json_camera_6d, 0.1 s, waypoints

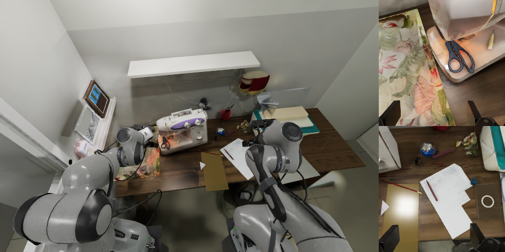R 339 97 909, 0 22 97, 100 -8 2, 88. L -256 124 1107, 12 24 96, 98 14 -15, 83. Camera 1159, -3 -63 -77
{"right": {"position": [0.339, 0.097, 0.909], "rotation": [-0.087, -0.971, 0.223, 0.996, -0.084, 0.021], "gripper": 0.088}, "left": {"position": [-0.256, 0.124, 1.107], "rotation": [0.172, -0.961, 0.219, 0.978, 0.140, -0.153], "gripper": 0.083}}

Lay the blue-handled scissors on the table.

{"right": {"position": [0.339, 0.097, 0.909], "rotation": [-0.087, -0.971, 0.223, 0.996, -0.084, 0.021], "gripper": 0.088}, "left": {"position": [-0.224, 0.116, 1.167], "rotation": [0.123, -0.969, 0.214, 0.988, 0.098, -0.122], "gripper": 0.083}}
